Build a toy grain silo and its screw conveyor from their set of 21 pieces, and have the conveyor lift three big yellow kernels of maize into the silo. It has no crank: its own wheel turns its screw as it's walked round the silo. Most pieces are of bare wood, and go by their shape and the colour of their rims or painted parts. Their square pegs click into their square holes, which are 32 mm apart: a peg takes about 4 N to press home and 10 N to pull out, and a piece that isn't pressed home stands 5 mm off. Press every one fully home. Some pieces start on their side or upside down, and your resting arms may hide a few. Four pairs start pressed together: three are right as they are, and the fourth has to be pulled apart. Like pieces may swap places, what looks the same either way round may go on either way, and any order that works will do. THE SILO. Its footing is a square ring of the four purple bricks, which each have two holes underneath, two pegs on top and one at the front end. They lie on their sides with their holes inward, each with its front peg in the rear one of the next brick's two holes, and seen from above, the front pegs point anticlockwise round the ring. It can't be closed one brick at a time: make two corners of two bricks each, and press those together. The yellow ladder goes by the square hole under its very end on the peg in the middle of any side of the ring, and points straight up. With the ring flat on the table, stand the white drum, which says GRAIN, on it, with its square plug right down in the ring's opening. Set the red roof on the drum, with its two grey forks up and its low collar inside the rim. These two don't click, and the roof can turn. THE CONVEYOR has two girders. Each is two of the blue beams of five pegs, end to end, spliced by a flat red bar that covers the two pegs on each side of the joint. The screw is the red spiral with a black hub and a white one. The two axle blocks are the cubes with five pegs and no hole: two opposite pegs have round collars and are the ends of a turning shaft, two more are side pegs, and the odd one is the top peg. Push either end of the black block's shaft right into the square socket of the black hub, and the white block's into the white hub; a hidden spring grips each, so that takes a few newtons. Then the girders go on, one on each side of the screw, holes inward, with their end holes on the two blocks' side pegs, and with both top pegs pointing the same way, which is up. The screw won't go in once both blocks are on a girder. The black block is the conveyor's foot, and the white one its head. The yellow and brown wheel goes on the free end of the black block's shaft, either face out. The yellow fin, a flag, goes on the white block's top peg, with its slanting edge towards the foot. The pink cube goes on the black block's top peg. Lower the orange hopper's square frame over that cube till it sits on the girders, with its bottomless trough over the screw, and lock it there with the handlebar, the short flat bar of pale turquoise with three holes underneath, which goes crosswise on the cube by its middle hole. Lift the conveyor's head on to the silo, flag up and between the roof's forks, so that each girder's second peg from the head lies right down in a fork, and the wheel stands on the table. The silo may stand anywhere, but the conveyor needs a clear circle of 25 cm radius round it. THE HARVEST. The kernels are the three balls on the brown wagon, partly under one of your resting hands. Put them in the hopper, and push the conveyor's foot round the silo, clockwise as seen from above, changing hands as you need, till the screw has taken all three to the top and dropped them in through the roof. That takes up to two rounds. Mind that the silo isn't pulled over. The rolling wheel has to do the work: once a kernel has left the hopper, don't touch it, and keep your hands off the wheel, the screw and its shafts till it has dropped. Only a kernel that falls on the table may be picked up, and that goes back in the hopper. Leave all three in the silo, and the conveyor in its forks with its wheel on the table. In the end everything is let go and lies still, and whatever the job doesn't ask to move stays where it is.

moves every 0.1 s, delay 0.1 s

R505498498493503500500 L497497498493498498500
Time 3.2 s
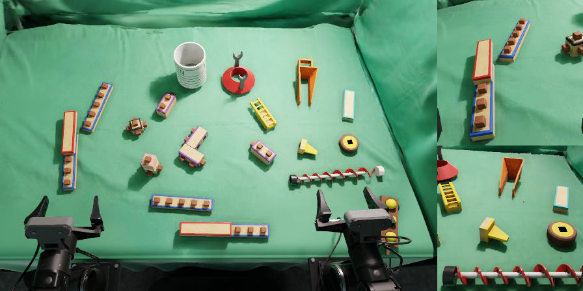C568 R572685299496531595600493506100 L418684294488529595598516507100

R509496495486506501500 L494493495486495495500
R515492490476510502500 L491487492477491491500
R519489487470514503500 L490484490470489489500
R520488483466515505500 L492483489466488488500
R518487481465516506500 L495483489464488488500
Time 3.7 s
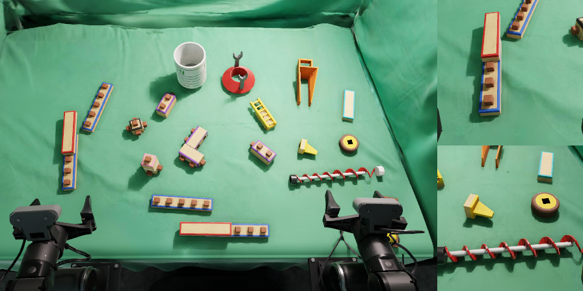C568 R579682295508559580600494495100 L414679291484558580599509514100

R514488482469514507500 L499485490468489489500
R511490484474512507500 L501487491473490490500
R507492488481508505500 L502491493480492493500
R503494491486505504500 L501494495485495495500
R501496495492502503500 L501498497491496496500
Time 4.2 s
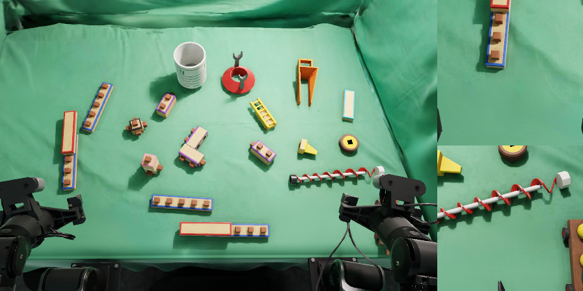C568 R583678288513583554598497481100 L414674288485583554597503523100

R501498498496502501500 L502499499495498498500
hold
hold
R502499500
R502499500
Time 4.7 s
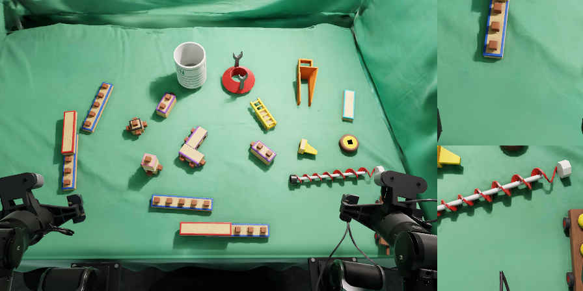C568 R582677287512585551598498480100 L414674287486585551597501525100

R502499499
R502499499
hold
hold
hold
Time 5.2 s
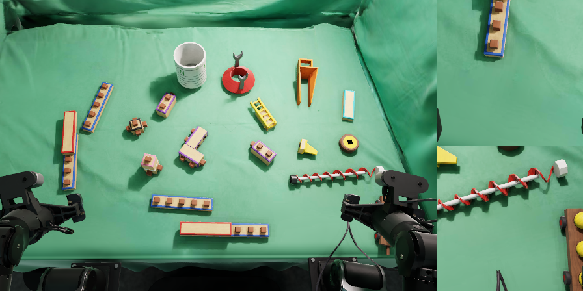C568 R583677287514585550598497479100 L414674287486586550597502525100

hold
R489494505502492501500 L504491511504505501500
R477487510504486502500 L508482523507509502500
R458478513506476504500 L517469539513516503500
R445473513508469506500 L524459551518521504500
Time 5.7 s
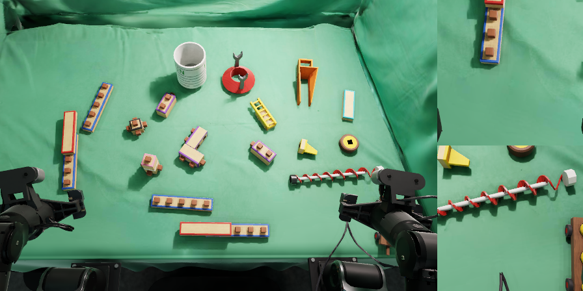C568 R579674289508584554599497490100 L416671291488584553598502520100

R437469506508466508500 L531453556521524504500
R433468499507465509500 L536451556521524504500
R432468488506465511500 L540452551520523504500
R435469480504467512500 L542454545520521503500
R446473477502471511500 L537461535517518502500
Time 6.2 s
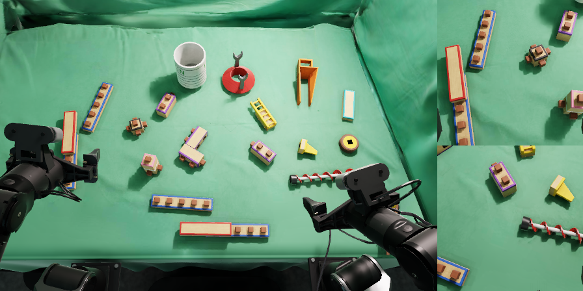C568 R551660288467576556589506544100 L431650314505566575599507488100

R455476476501476509500 L532467528515515502500
R468483480501482507500 L523476519511511502500
R477487484500487506500 L517482513509508501500
R489493493501494503500 L510488508506504500500
R493496496501497502500 L505492505504503500500
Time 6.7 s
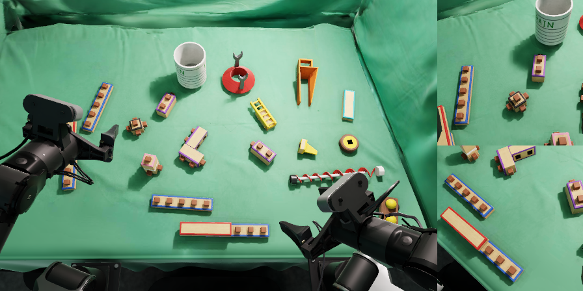C568 R538654280449573545575513565100 L439642322514558580596511475100

R495497498 L503494503503502500500
R498498501 L502495503503501500500
R499498502 L501495502503501500500
R499498501 L502495502
R499498501 L501496502
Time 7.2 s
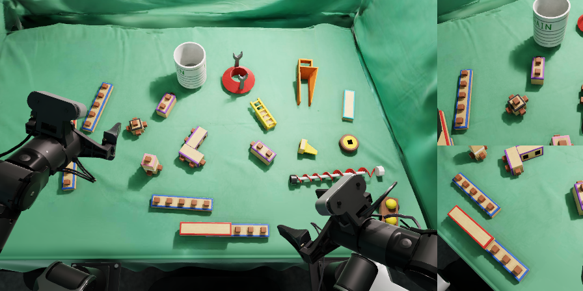C568 R537653279447573544574514566100 L440642323515557581596512474100

R499498501 L501497501
hold
hold
hold
hold
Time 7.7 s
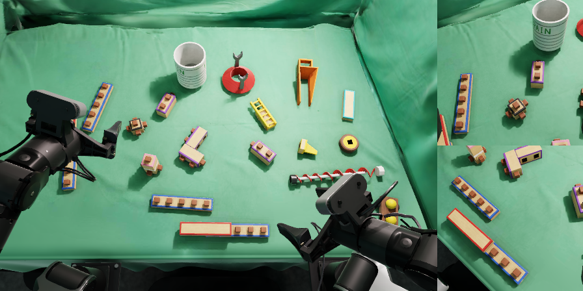C568 R537653280447572545574513566100 L441642324515556581596512474100

R488503503498495496460
R478506507497490491460
R461514512496483483465
R449521515495478479485
R442530512495475477495
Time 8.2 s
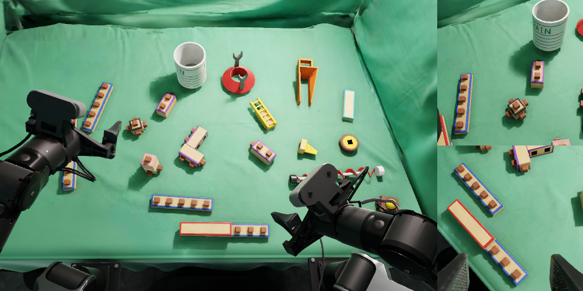C568 R527657283453582534565505576051 L441641324515556581596513474100

R441536510495474477500
R443542504495474478500
R445547501495474478500
R450551496495475480500
R454554493495476481500
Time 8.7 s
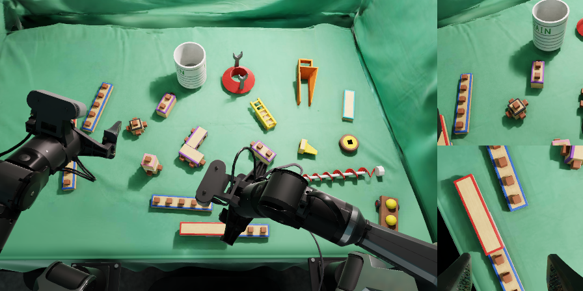C568 R505673285473595516536495593051 L441641324515556581596513474100

R461555490495477482500
R466553488495479484500
R475545487495483487500
R482538487496486489500
R488526489497490493500
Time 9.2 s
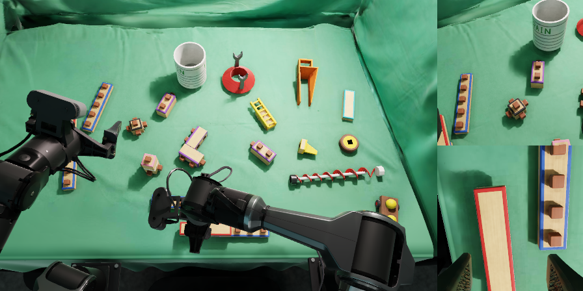C568 R490697281494600504504496600051 L441641324515556581596513474100

R493518491497493495500
R497508494498496497500
R499503495
R501500496
R501499496
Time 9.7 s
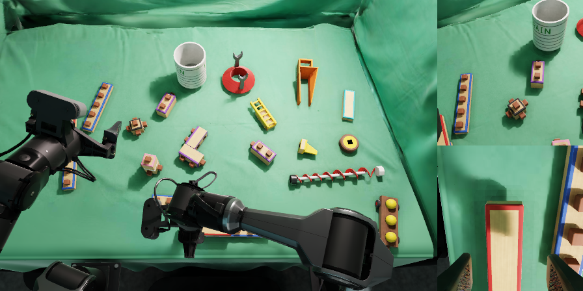C568 R488702280498600503498497600051 L441641324515556581596513474100

R502500496
R502500496
R502500497
R502500497
R502500498
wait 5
R502514499
R503528498
R503534498
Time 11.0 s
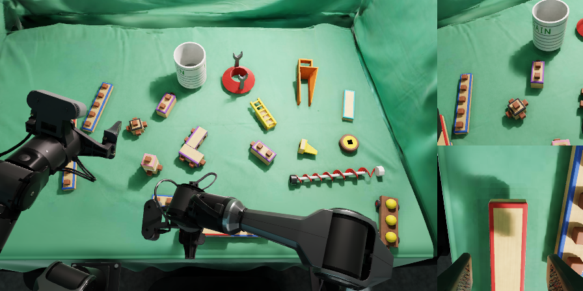C568 R489703279499600502498498600050 L441641324515556581596513474100

R499533499
R497520500
R497510501
R498504501
R499503501
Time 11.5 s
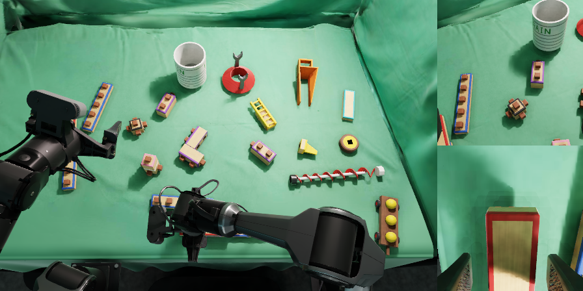C568 R490712278500600502498498600050 L441641324515556581596513474100

R499503501
R499503500
R499503500
R500502500
hold
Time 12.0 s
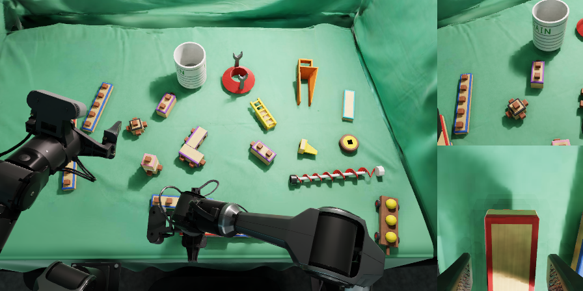C568 R489712278499600502498498600050 L441641324515556581596513474100

hold
hold
R500500500500500499460
R500500500500500499460
R500500500500500499466
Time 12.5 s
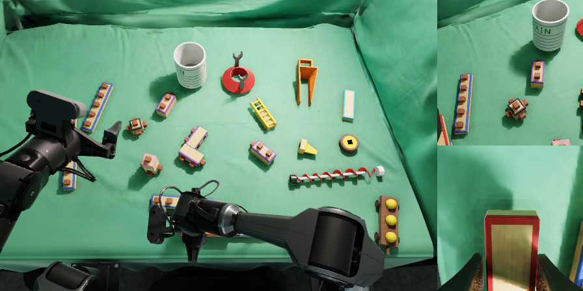C568 R490713278499600502497498600031 L441641324515556581596513474100

R500499500500500499470
R500499500500500499470
R499499501500500500470
R499486501
R500472501
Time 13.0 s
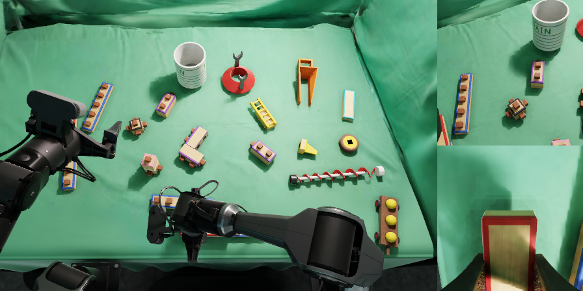C568 R489712278499600502497498600031 L441641324515556581596513474100

R506468519500502500490
R512469537501504501490
R515482547501504502490
R516494547501504502490
R511504530
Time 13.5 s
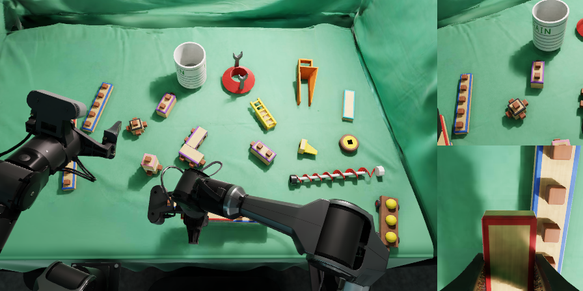C568 R491705289499600502501498600031 L441641324515556581596513474100

R505511515
R502509506
R501506503
R501502501
hold
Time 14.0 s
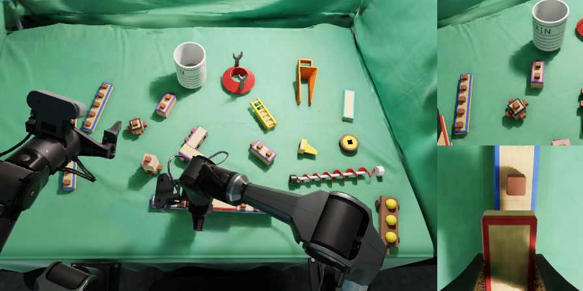C568 R493708294499600502502498600031 L441641324515556581596513474100

hold
hold
hold
hold
R501498501
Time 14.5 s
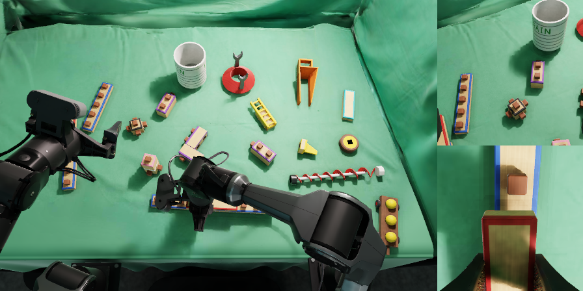C568 R493708294499600502502498600031 L441641324515556581596513474100

R500498501
R500498501
R500498500
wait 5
R500500501500501500490
R500499502499502499490
R500502502
R500505502
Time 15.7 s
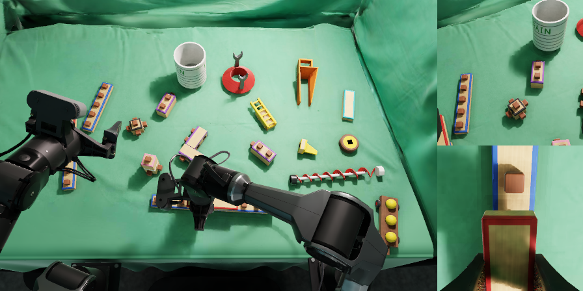C568 R494708295498600502502498600031 L441641324515556581596513474100

R499505502
R500504501
R500503500
R500503500
R500503500
R500503500
R500503500
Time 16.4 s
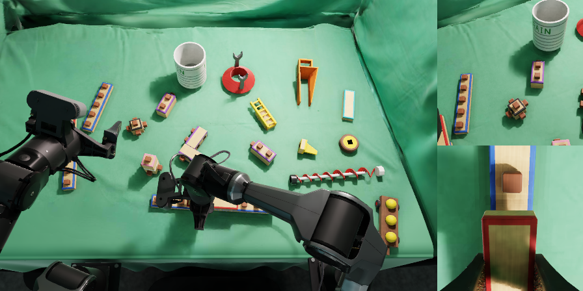C568 R494708295499600501503499600031 L441641324515556581596513474100

R500502500
hold
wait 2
R500502501
R500505502
R500507502
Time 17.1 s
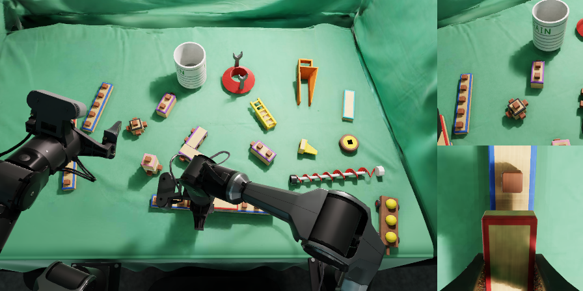C568 R494709295500600501504499600031 L441641324515556581596513474100

R499509501
R500507500
R501505499
R502503499
R502503499
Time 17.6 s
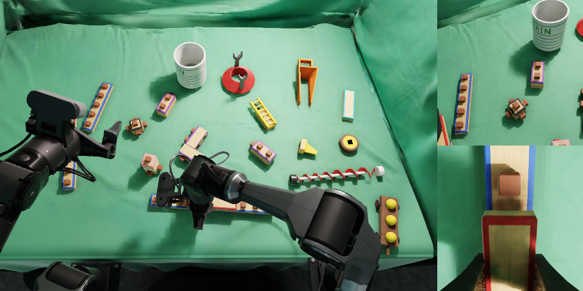C568 R493711295499600501504499600031 L441641324515556581596513474100

R501502499
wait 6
R501502500
R500503500
R503510498499500498490
R506516496498500497490
R507518498498500496490
R509520499498500495490
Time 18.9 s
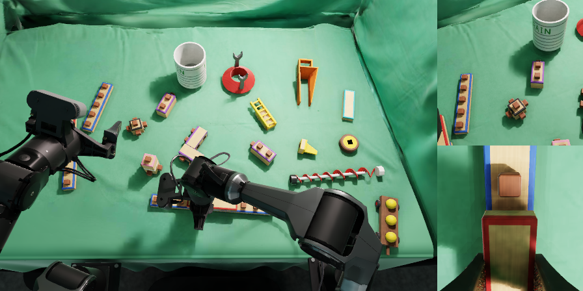C568 R494712295498600502504498600031 L441641324515556581596513474100

R514521495496500493490
R518522491495500490490
R515522489495500491490
R511520488495500493490
R506518493497500496490
R502517497498500497490
R501506499499500499490
R499497501501500501490
R499498501
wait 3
R500485500 L508489495504503495460
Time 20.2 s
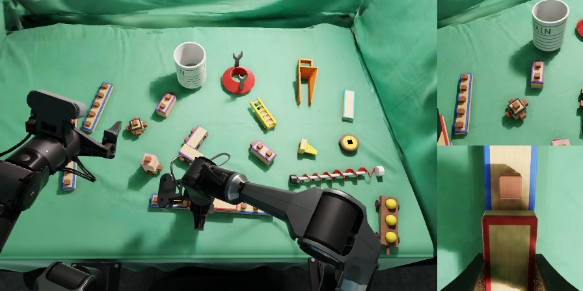C568 R494713295499600501504499600031 L441641324515556581596513474100

R500472500 L516477491508506490460
R489454510500506507490 L529462482512511482464
R476440521501512515490 L539452476515515476483
R466434534500519523490 L542447470516517472494
R463434541500523527490 L541445467516518470500
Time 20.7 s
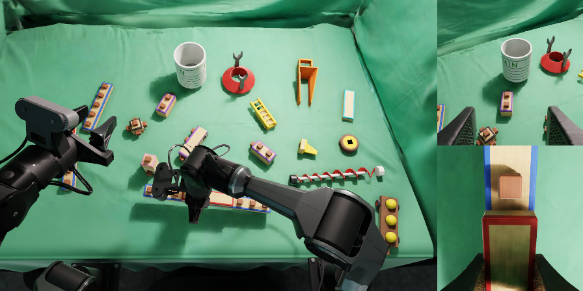C568 R487699300488599501514500599031 L452625316539534586592497460049

R466435546498524529490 L538451468512517468500
R469435548497525530490 L536459471508516466500
R475436551496525531490 L529473477502513464500
R480439553495526530490 L523485482497510463500
R489446551493525528490 L513514493488504466500
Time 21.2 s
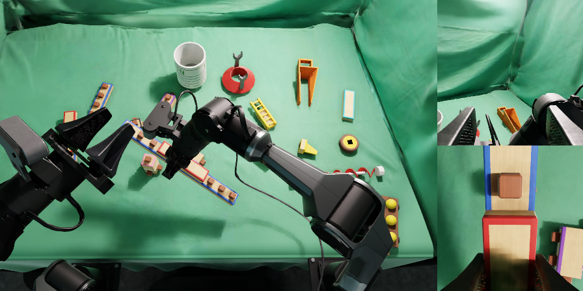C568 R475679316455589505543516589031 L465607304563498578573468440049

R495451549492524526490 L505538501480499470500
R500461540492520522490 L503559512476495481500
R503469533493517518490 L505570519474493489500
R503477522495512513490 L507576520474492497500
R502483515496508510490 L508581520473492502500
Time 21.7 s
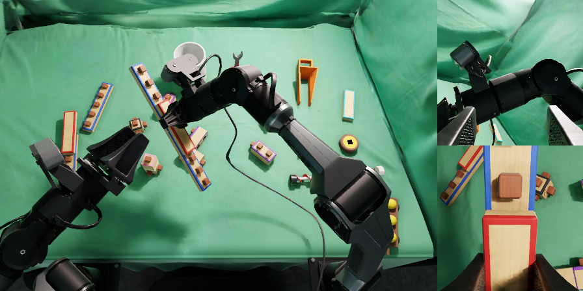C568 R473667332435576511560541569031 L468624307559496580558433454049

R500485509499504507490 L507582516474492507500
R498487506501502504490 L505581513475492511500
R498489504502501503490 L504572512480493512500
R498489504502501503490 L505563511483495511500
R498489504502501503490 L507543511490497507500
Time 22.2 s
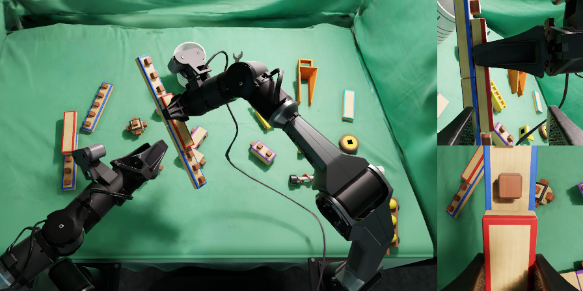C568 R473666334433573511561547564031 L470654314549527583566427484049

R498488504502501503490 L509528512494499504500
R498489503502501502490 L507517508497500502500
R499492503 L503511504
R500495501 L500506502
R500498500 L499506502
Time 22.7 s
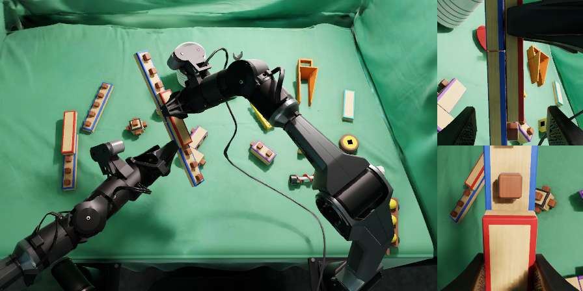C568 R472663335431572513561547564031 L473663317547535581570429490049

L499507501
L500506501
L500505500
L500504500
L500503500
